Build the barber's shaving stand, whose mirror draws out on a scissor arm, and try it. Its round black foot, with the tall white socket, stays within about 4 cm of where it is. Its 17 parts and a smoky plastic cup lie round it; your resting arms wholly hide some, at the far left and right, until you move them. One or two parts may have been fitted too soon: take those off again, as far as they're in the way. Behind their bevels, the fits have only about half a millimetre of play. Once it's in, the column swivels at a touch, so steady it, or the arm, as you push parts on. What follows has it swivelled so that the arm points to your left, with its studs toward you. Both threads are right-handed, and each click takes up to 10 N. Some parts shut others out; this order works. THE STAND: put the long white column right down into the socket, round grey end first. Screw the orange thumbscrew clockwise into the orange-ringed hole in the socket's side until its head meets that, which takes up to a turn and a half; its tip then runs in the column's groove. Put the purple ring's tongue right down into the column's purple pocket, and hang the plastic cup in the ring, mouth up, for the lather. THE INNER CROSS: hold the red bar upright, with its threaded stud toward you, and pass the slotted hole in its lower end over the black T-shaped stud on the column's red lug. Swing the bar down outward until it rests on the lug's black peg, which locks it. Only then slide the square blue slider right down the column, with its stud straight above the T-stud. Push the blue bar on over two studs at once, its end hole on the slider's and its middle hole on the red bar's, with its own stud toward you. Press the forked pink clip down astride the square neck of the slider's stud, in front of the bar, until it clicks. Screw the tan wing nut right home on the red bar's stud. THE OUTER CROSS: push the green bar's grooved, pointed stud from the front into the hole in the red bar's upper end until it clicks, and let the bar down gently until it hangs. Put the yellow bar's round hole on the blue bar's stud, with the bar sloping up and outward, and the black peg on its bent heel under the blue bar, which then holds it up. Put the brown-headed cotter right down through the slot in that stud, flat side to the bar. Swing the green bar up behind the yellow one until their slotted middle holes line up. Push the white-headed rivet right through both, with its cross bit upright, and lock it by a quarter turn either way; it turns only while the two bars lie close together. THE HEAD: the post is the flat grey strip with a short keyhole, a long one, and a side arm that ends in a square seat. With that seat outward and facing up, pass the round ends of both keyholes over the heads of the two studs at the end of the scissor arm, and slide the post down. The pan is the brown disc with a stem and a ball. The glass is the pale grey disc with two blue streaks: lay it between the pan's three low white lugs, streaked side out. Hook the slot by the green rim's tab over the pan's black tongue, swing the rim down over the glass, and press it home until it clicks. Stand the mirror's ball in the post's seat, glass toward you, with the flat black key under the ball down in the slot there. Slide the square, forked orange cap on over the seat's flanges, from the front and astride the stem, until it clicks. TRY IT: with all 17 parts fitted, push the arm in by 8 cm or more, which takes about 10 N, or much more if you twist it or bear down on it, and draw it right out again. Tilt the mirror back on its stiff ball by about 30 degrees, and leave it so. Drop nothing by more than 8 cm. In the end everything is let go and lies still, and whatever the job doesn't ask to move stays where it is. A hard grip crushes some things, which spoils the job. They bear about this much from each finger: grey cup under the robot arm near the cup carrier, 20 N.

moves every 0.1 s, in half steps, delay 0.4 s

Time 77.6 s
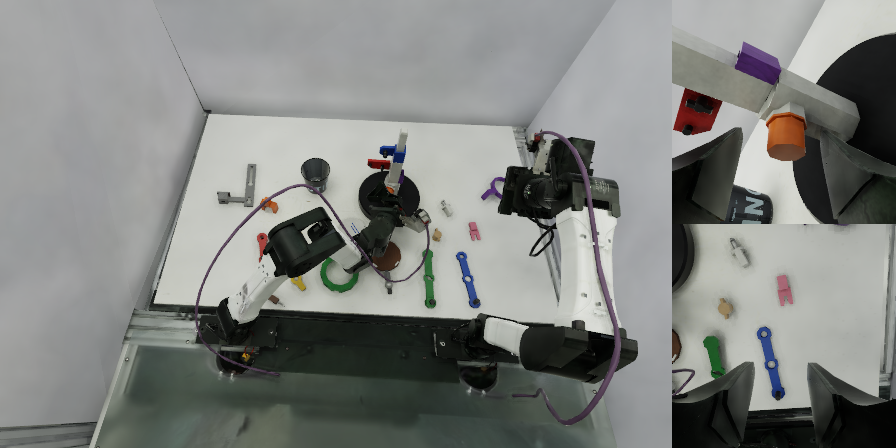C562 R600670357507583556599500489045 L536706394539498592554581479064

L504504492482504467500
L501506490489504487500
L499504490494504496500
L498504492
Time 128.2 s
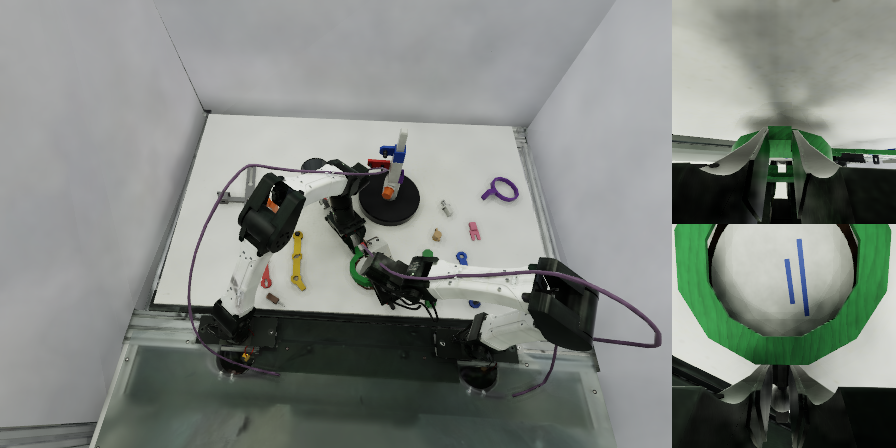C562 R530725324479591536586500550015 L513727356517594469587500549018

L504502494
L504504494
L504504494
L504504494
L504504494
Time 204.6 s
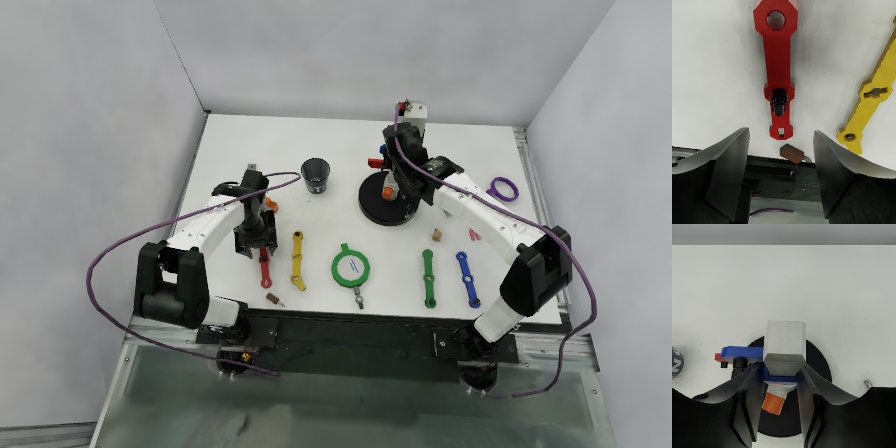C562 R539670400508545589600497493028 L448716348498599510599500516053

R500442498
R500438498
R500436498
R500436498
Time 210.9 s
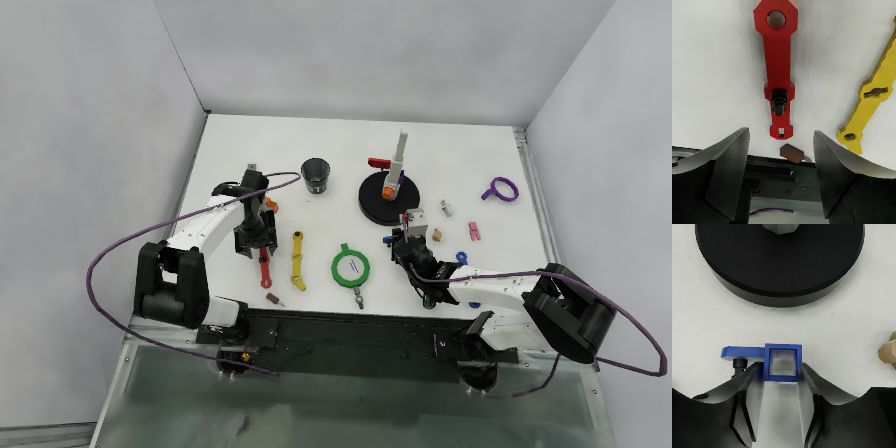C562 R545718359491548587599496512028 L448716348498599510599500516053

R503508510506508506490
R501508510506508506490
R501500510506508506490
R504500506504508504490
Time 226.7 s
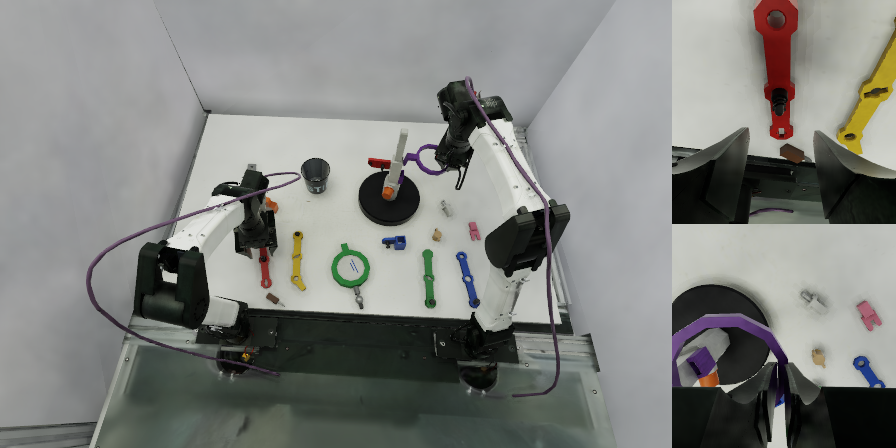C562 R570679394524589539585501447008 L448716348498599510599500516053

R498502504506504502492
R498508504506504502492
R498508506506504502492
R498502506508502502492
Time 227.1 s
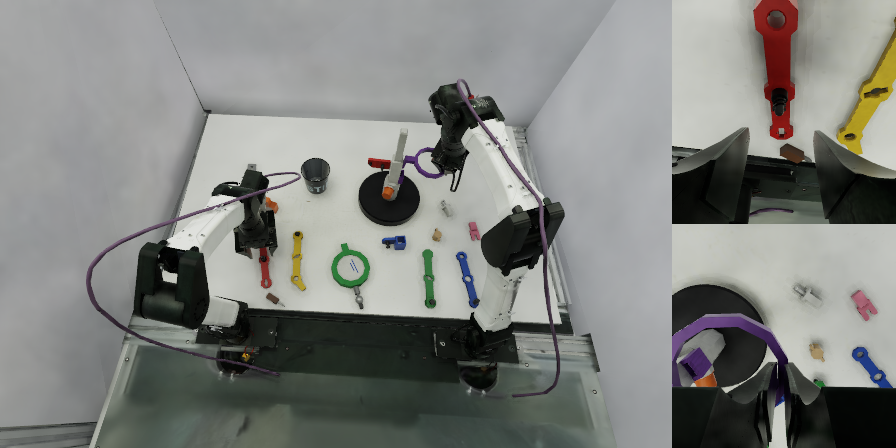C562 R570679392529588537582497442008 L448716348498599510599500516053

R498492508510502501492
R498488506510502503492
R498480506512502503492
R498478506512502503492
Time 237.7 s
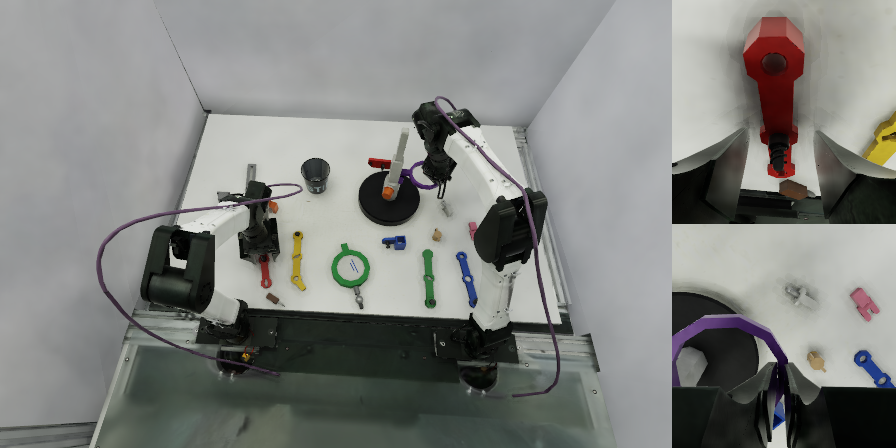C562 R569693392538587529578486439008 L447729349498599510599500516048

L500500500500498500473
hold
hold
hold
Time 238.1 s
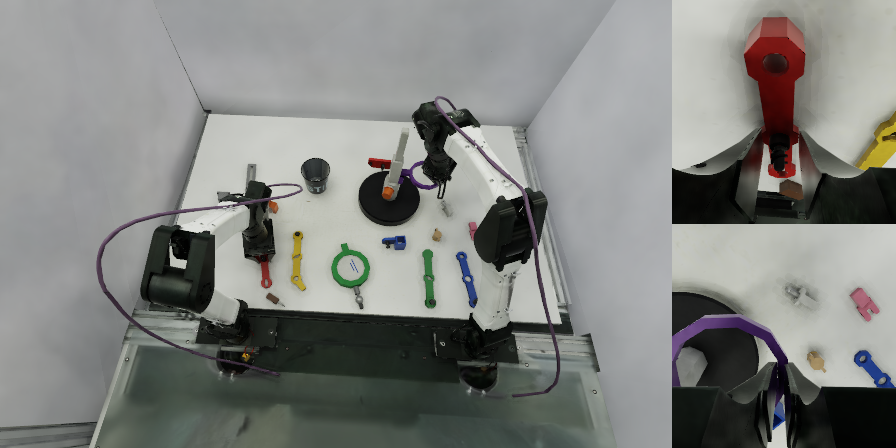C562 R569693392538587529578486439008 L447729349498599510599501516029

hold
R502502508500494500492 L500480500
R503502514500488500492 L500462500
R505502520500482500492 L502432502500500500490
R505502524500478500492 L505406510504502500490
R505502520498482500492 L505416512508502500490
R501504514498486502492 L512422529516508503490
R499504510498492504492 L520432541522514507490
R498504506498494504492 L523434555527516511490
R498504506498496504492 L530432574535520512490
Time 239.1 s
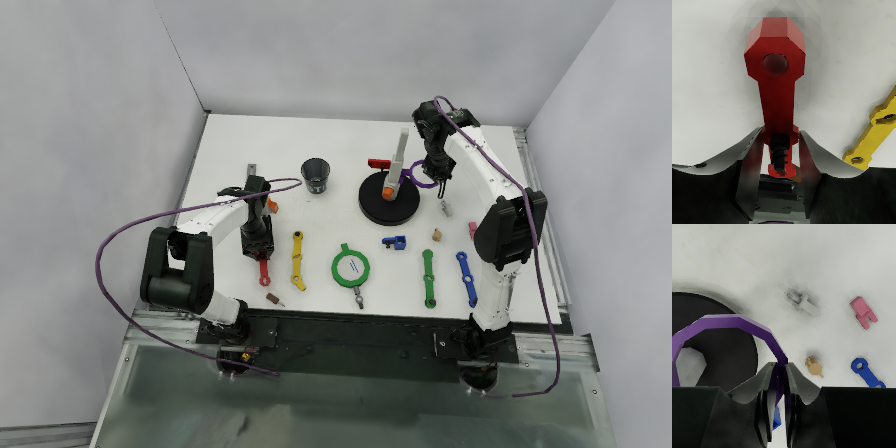C562 R569692394538587532582485444008 L447722350497600508599501517029

R498504506 L529436583537520514490
R500504504 L524444577535518514490
R500504504 L527448585539520516490
R500504502 L531448592543520516490
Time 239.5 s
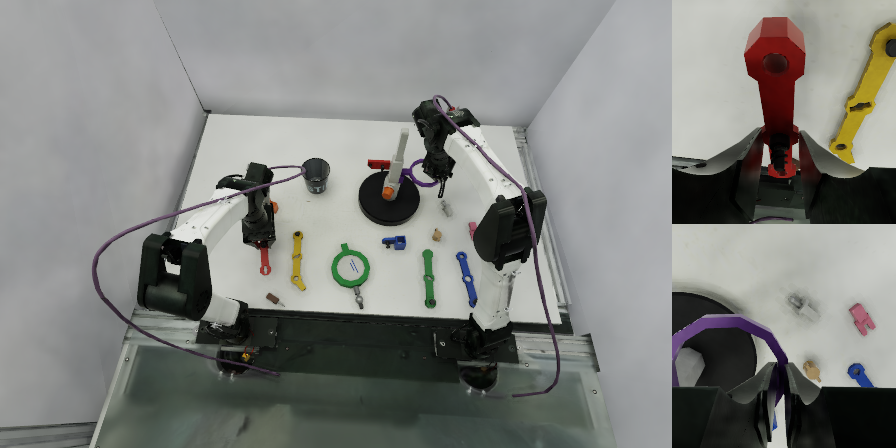C562 R570692395538587533583484447008 L449715354497599514599501513029

R500504502 L531448590541520514490
R498504502 L541440594545520512490
R498504502 L549434593547518511490
R498504502 L555430589549518509490
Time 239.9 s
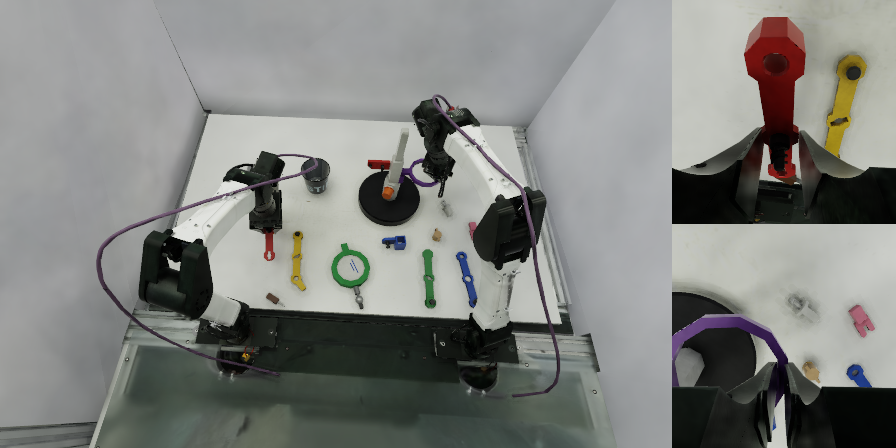C562 R570692395538587533584484448008 L453709364492596528600506505029

R498504502 L563428593551516509490
R498502502 L563426595553516509490
L559428593552514507490
L567424590554514505490
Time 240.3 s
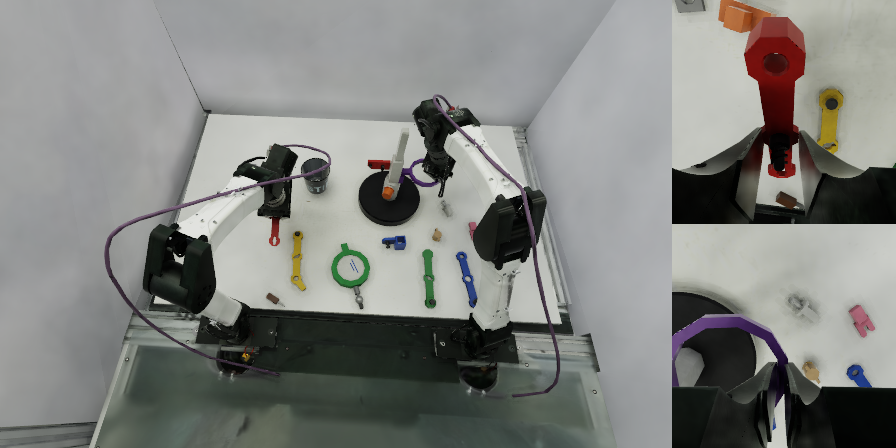C562 R570692395537587533584484448008 L459704373490590542599512498029

L573418586556512503490
L577416582554510503490
L584412577556510499490
L586410573558508497490
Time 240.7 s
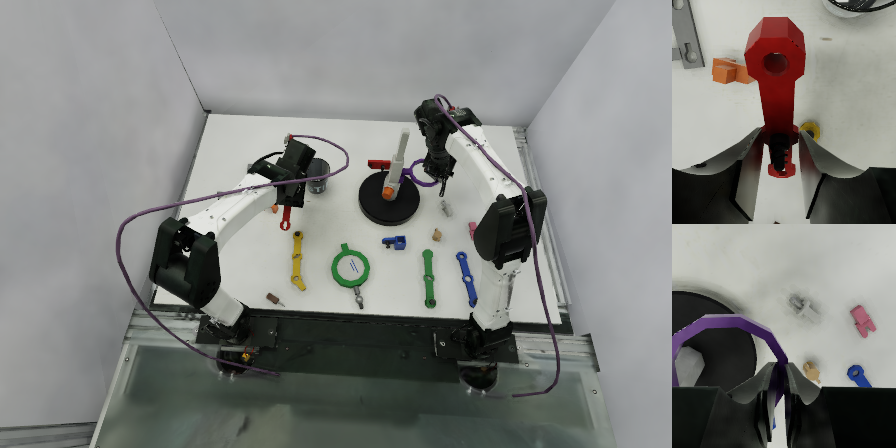C562 R570693395536587533584484449008 L467700383491582557598517492029

L586408567558506495490
L592404563558506493490
L598402561560504491490
L595402555560502491490
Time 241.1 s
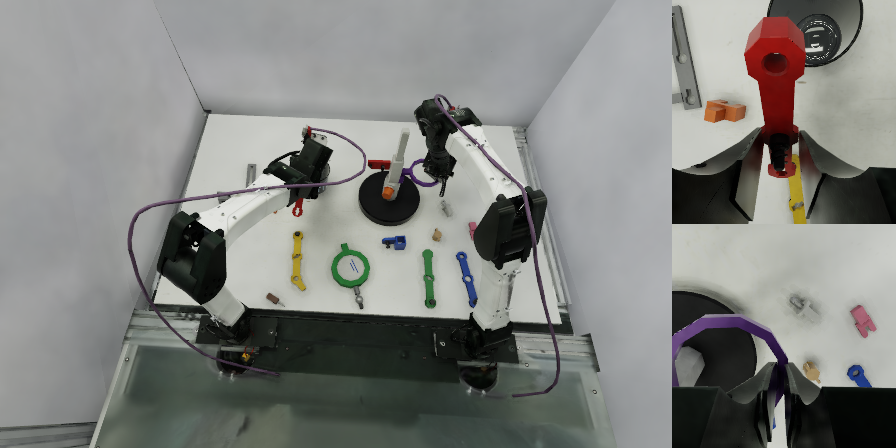C562 R570693395536587533584484449008 L476695390493571570597521489029

L599402543559500487490
L600398532559500483490
L598396525557498479490
L599396517557496475490
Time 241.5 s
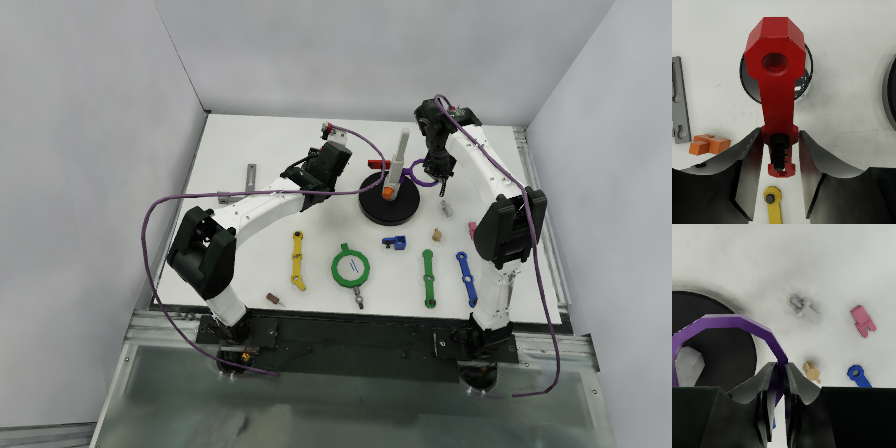C562 R570693395536587533584484449008 L488691396496557582597523488029

L601398510557496473490
L589404507553494473490
L588408493550494469490
L583410479548492465490
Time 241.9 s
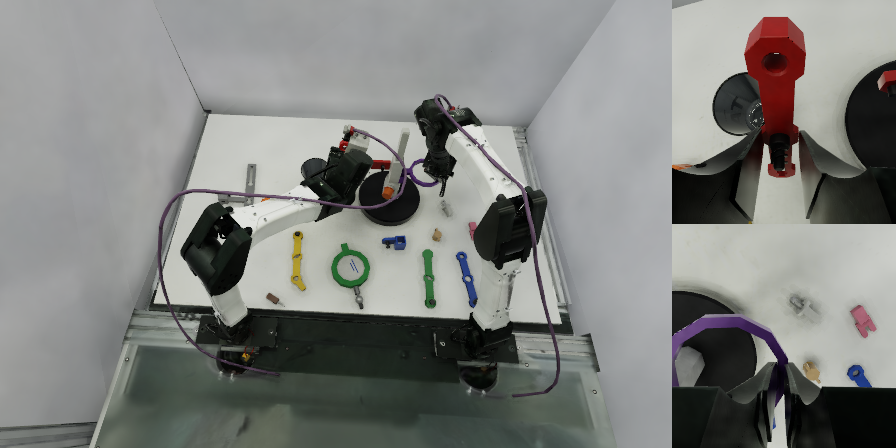C562 R570693395536587533584484449008 L502687399500541591597523489029

L569416478540492468490
L563426472536492468490
L553436475532492470490
L541440482529492472490
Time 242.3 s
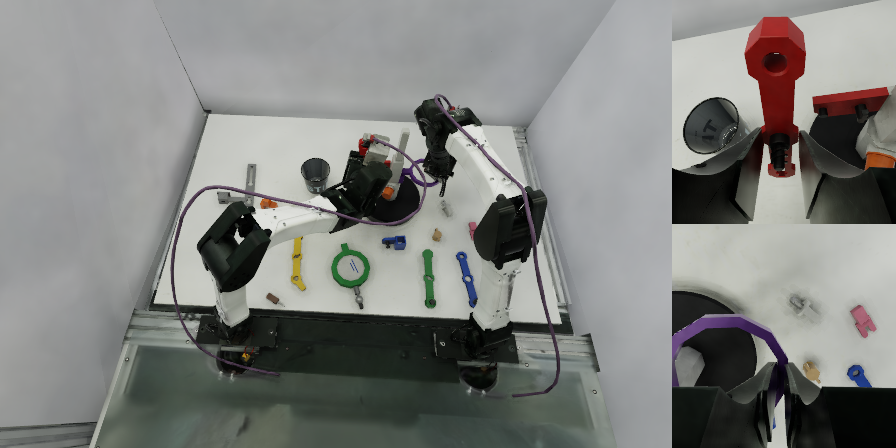C562 R570693395536587533584484449008 L515683398503525597598518492029

L539446490525494475490
L536448500523494477490
L528450502521496479490
L523446509517498481490
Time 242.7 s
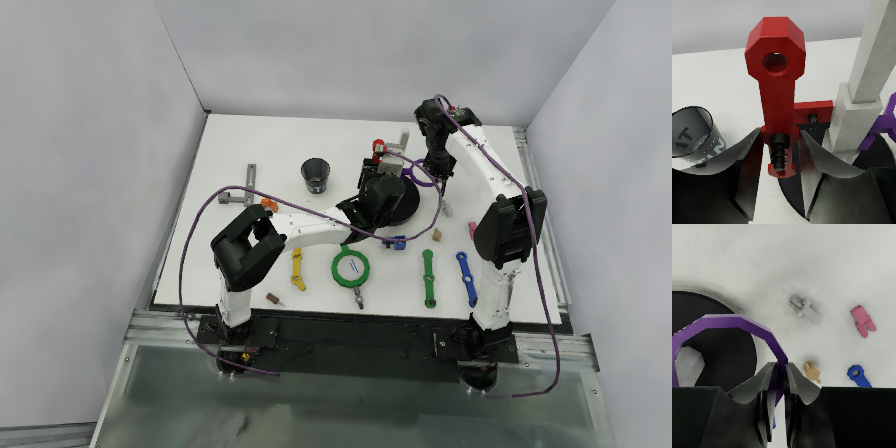C562 R570693395536587533584485449008 L524679395503512599599510495029

L517442509515498483490
L515440511513500483490
L515444515511500483490
L513450515509500485490
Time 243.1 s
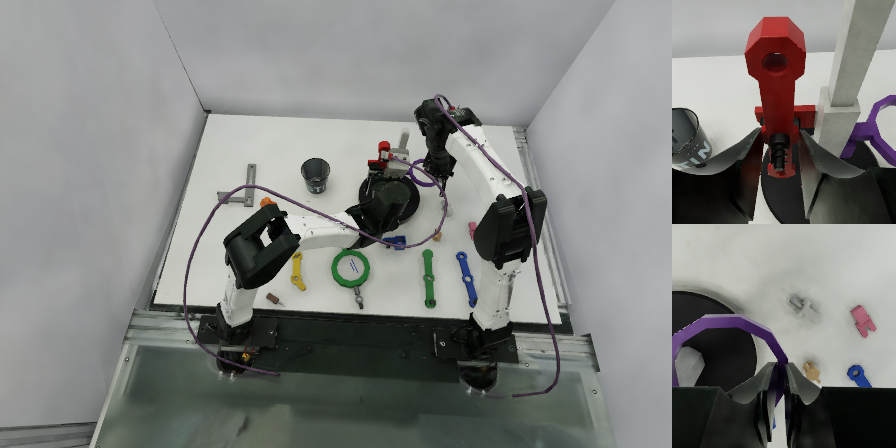C562 R570693395536587533584485449008 L527680395502507600600507498029

L511454519509500487490
L509456516509500487490
L509458510507502490490
L510458503507502490490
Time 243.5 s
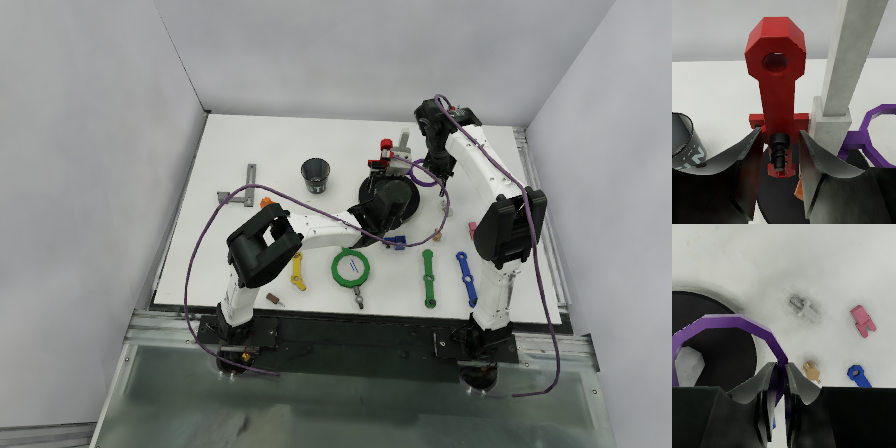C562 R570693395536587533584485449008 L529678396502505600600504498029

L512456501509502489490
L512454501509502489490
L512456501509502489490
L510458501507502490490
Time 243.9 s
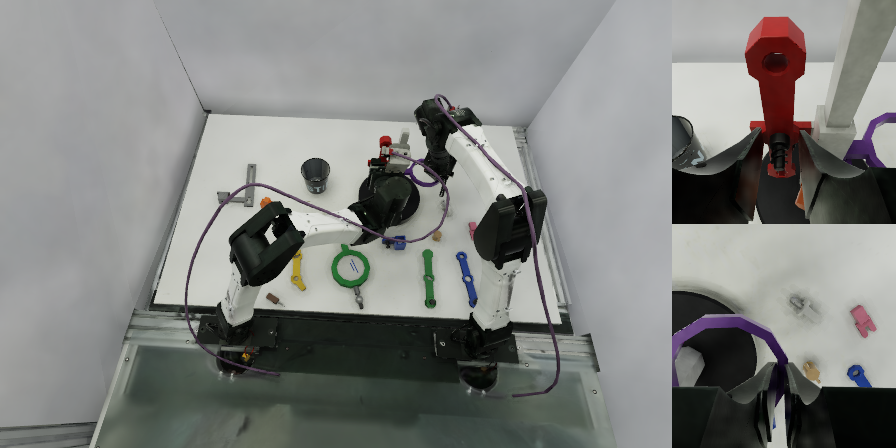C562 R570693395536587533584485449008 L528678398500504600600504500029

L508468500506502492490
L504480498504502496490
L502488496
L502492496
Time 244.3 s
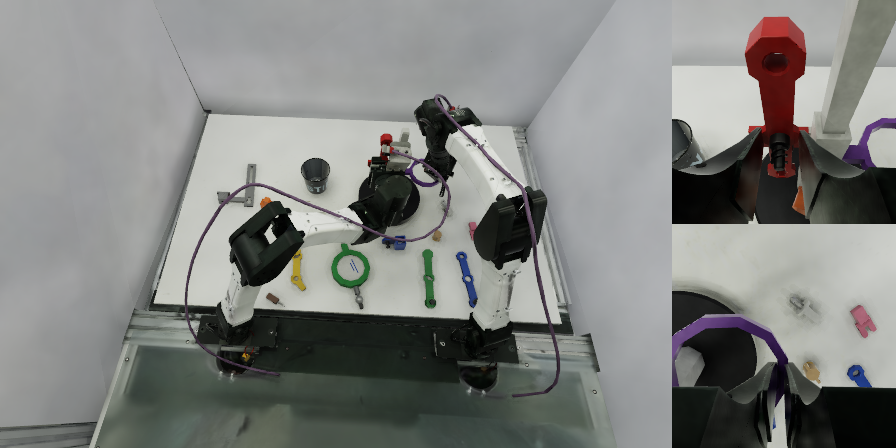C562 R570693395536587533584485449008 L529676399500503600600502500029

L502494496
L500496498
L498496498
L498496498
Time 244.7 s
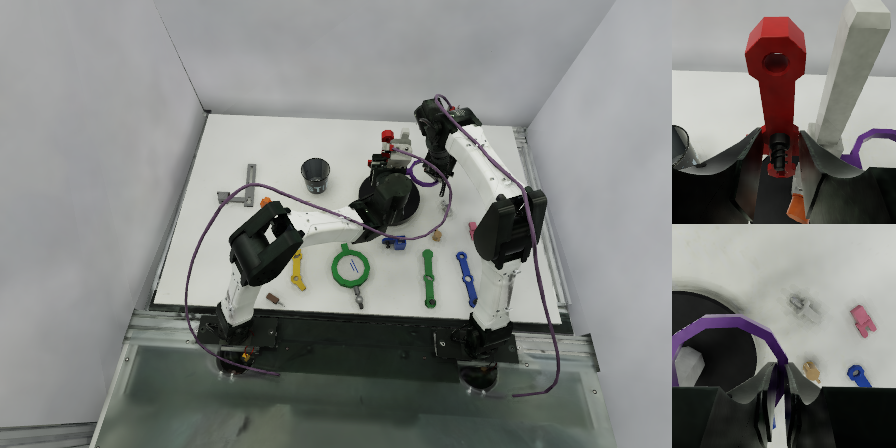C562 R570693395536587533584485449008 L530674399500501600600500500029

L498496498
L498496498
L498496498
L496496498
L498496498
L496498500
L498498498
hold
L500504498
L498506500
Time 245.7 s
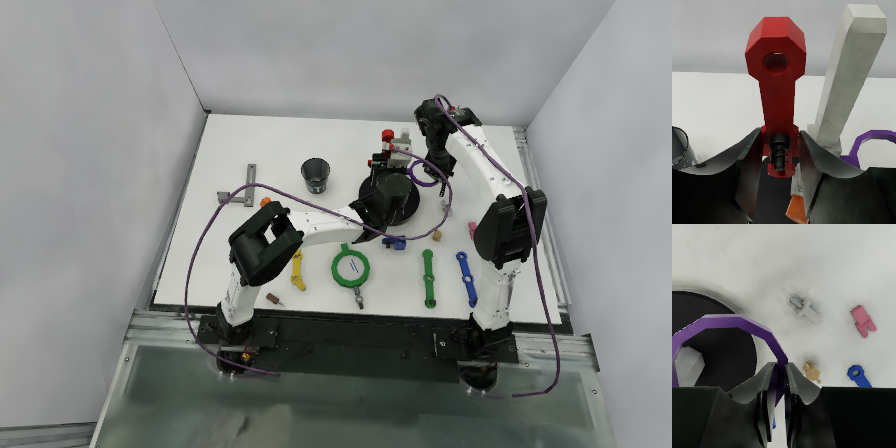C562 R570693395536587533584485449008 L530673399501500600600500499029

L498506500
L502506504498502502490
L504506508498504502490
L504506508
L504506506
L502504506
L500504506
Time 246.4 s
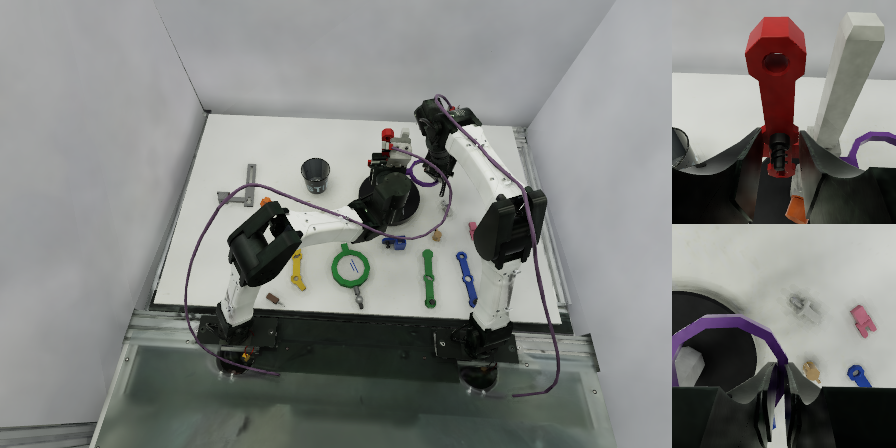C562 R570693395536587533584485449008 L530672399501500600600499499029

L500504506
L500504506
L498504506
L498502506
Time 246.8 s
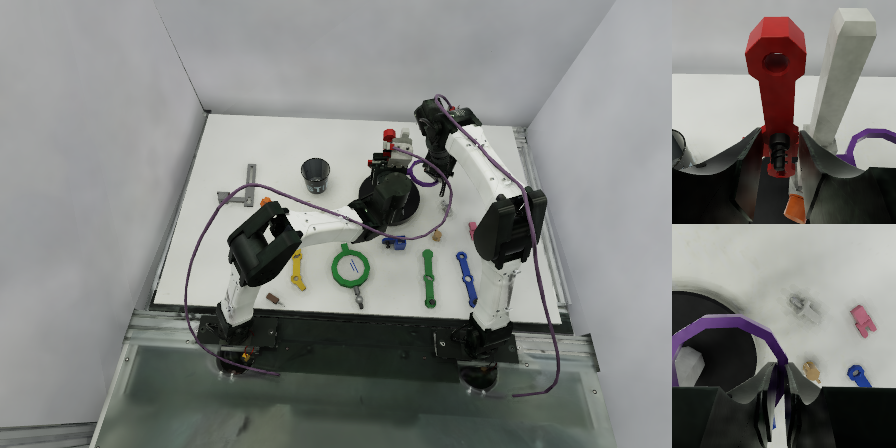C562 R570693395536587533584485449008 L531673399503500600600500497029

L500502506
L502502504
hold
L504500502
L504500502
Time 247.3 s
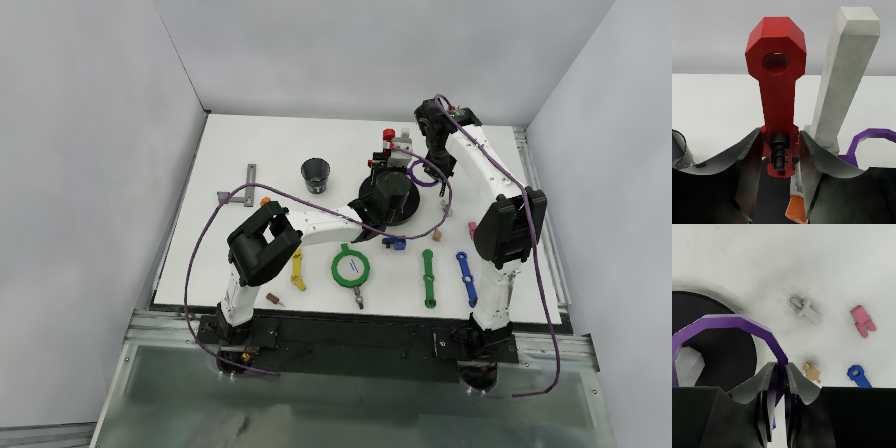C562 R570693395536587533584485449008 L530673399503501600600500497029

L504502500
L502506500
L502508500
L502508500
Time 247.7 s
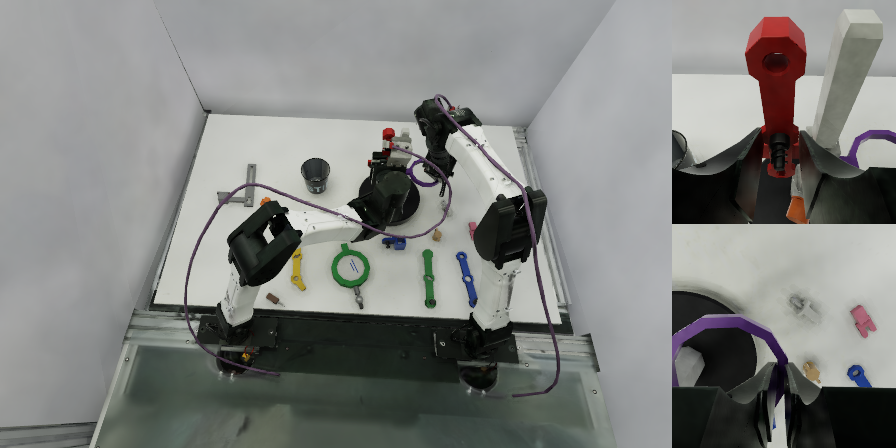C562 R570693395536587533584485449008 L530672400503501600600500497029

L502508500
L502508500
L502508500
L502506500
L502504500
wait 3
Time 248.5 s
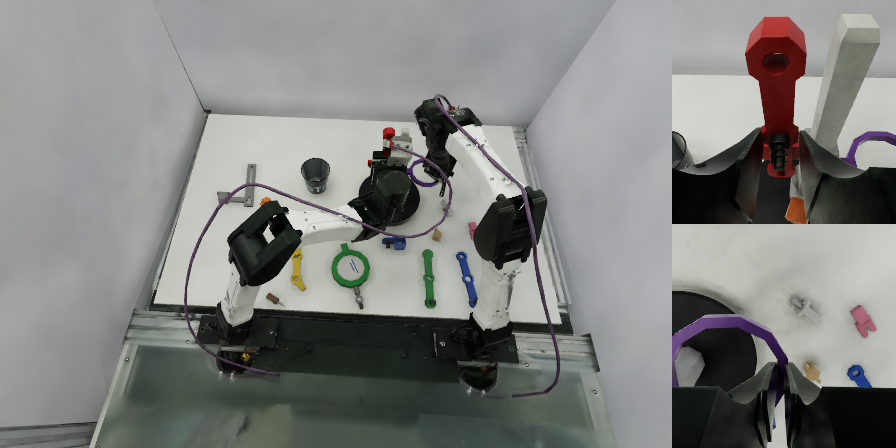C562 R570693395536587533584485449008 L530672400503501600600500497029

hold
L500498502
L500498506
L499498510
L499498514
L497500512
L497500510
L496500508
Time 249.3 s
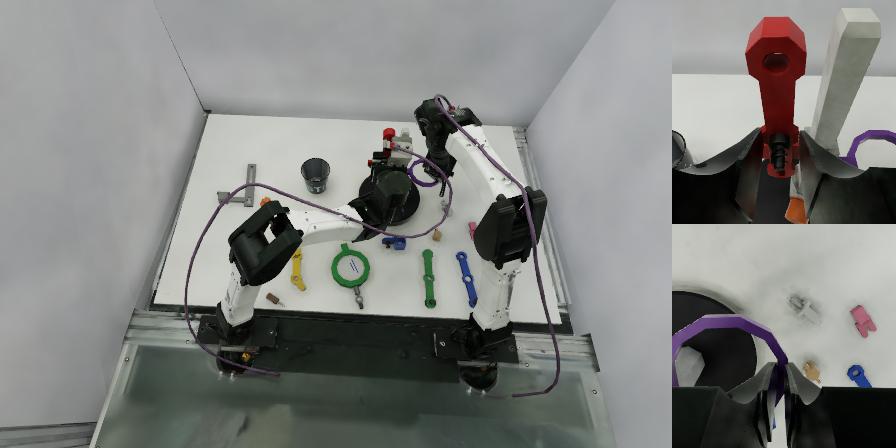C562 R570693395536587533584485449008 L531673400503501600600500497029

L494500508
L496500508
L494500508
L496500508
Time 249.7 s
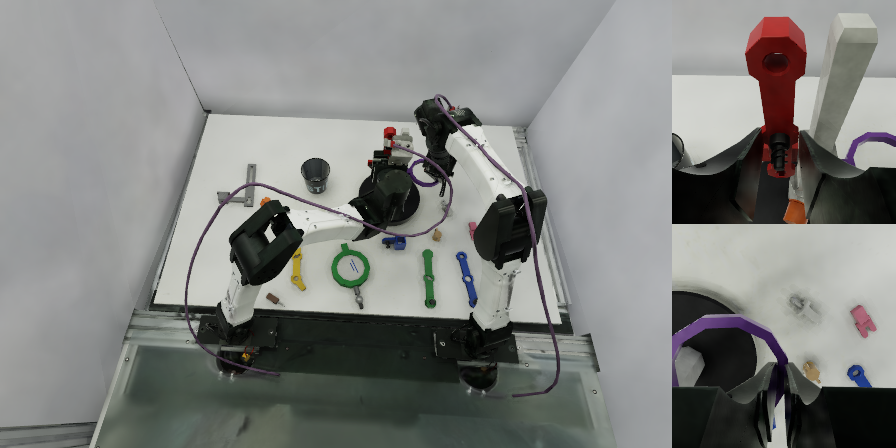C562 R570693395536587533584485449008 L531673400503501600600500497029

L496500506
L496500506
hold
L500500496
L500500496
L500502496
L500500496
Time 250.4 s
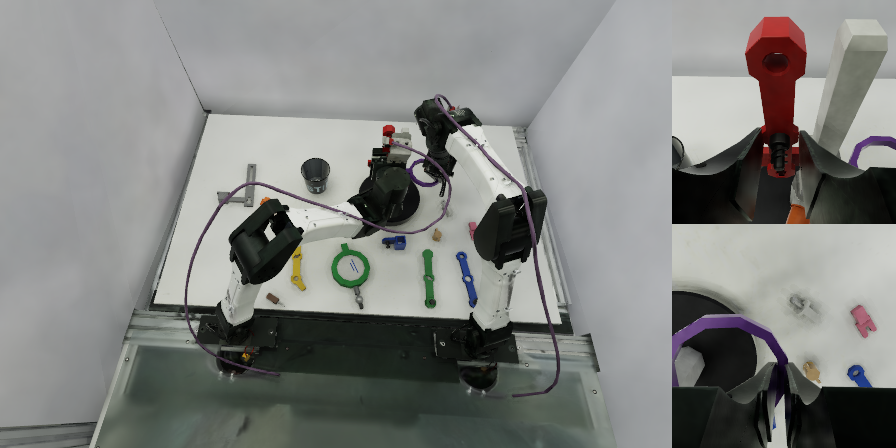C562 R570693395536587533584485448008 L530673402503501600600500497029

L500502496
L500502496
L500500496
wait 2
L500500504
L498500508
L497498514500498498490
L497496516500498498490
L497496516
L497496514
L497496510
L496496508
L496496508
L498498504
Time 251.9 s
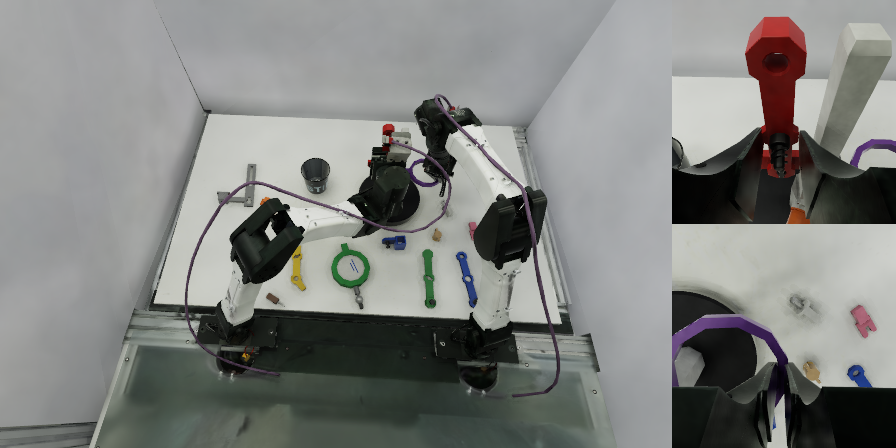C562 R570693395536587533584485448008 L530673403503501600600500497029

L498498504
L498498504
L498498502
L498498502
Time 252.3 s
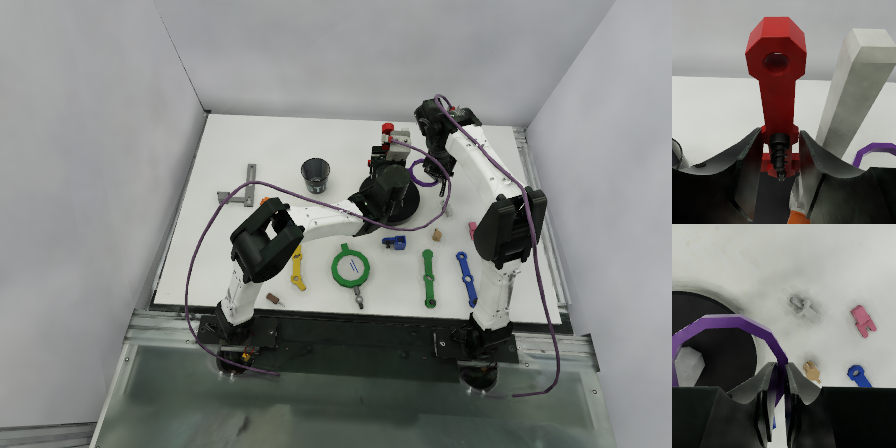C562 R570693395536587533584485448008 L530672404502501600600499498029

L498498502
L498498502
hold
hold
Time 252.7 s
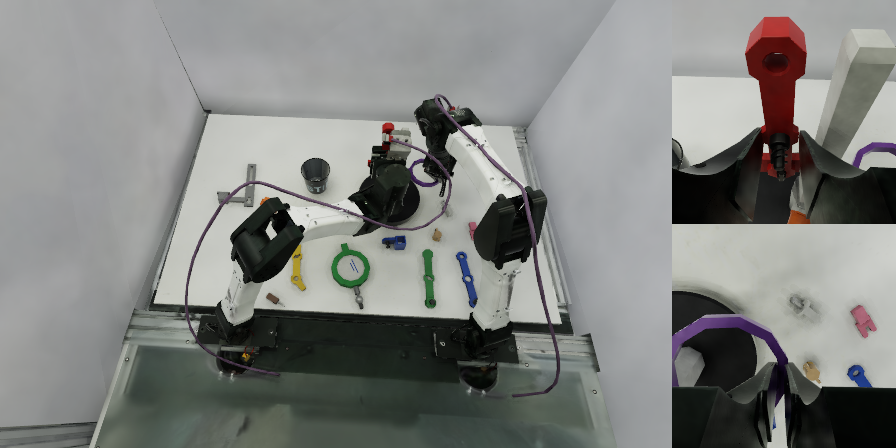C562 R570693395536587533584485448008 L530672404502501600600499498029

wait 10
L492498502501498490490
L486500503501498482490
L478500503500500470490
L468502504502500458490
L462504502501500450490
L460506500501500446490
L460508500499498442490
L458512500499496438490
L458514502497496440490
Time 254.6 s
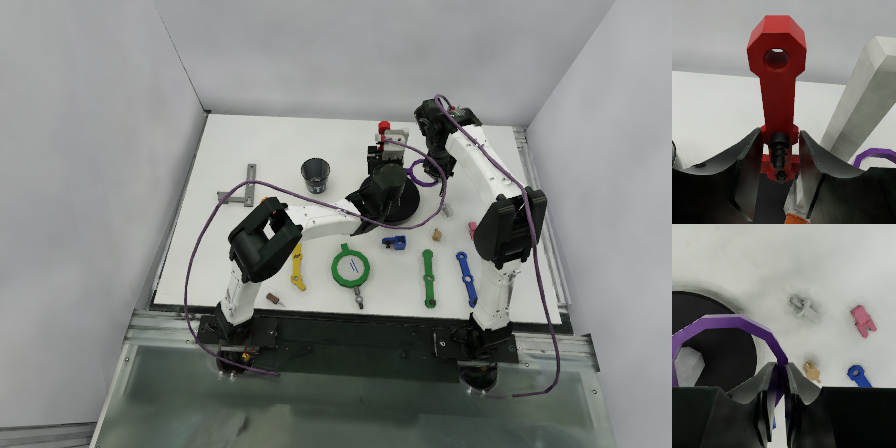C562 R570693395536588532584485448008 L529673404502501600599490498029

L460516502499498442490
L462518502499500444490
L462520500499500444490
L464522500499500444490
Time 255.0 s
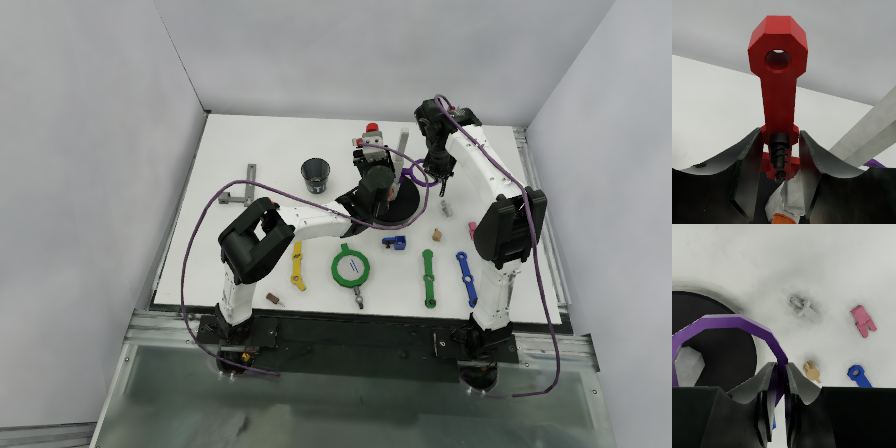C562 R570693395536588532584485448008 L525673404502500600594467498029

L464524500497500444490
L472518502498498458490
L474518501498498462490
L476518501498498464490
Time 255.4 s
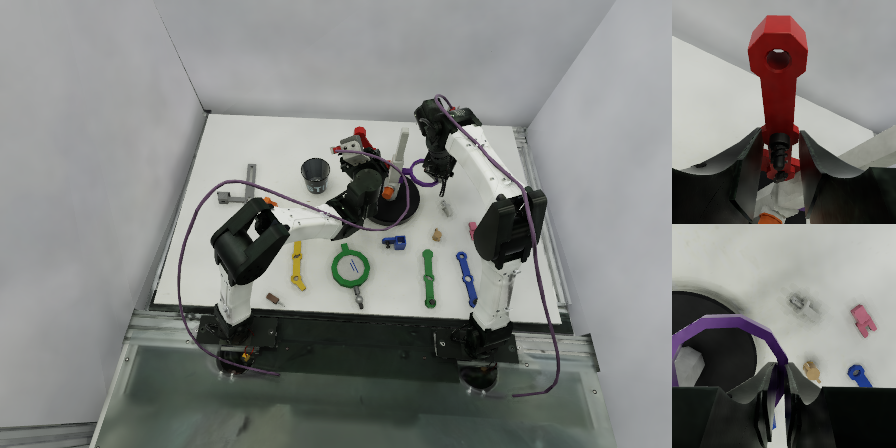C562 R570693395536588532584485448008 L520675404502500600584445498029

L476518499498500462490
L476520499498500462490
L476520499498500462490
L476522499498500462490
